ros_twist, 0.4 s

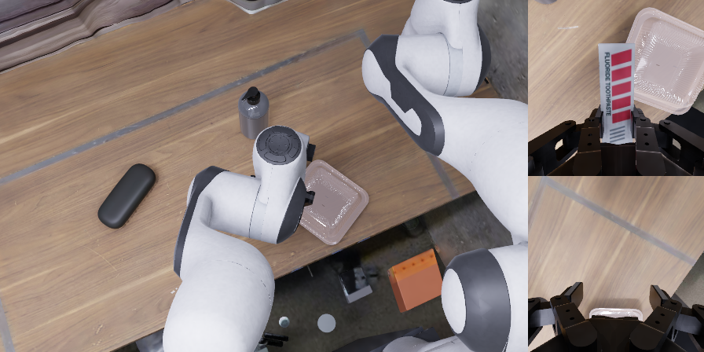R 502 -440 252, 0 0 -100, -90 -45 0, 76. L 421 -142 139, -1 -4 -100, -65 -76 4, 26. Camera 152 20 1273, 28 -13 -95, -41 -91 0

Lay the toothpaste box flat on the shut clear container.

right_twist: {linear: {x: 0.000, y: 0.000, z: 0.000}, angular: {x: 0.00, y: 0.00, z: 0.00}}
right_gripper: {position: 0.076}
left_twist: {linear: {x: -0.022, y: -0.110, z: 0.010}, angular: {x: -0.01, y: 0.00, z: 0.01}}
left_gripper: {position: 0.000}
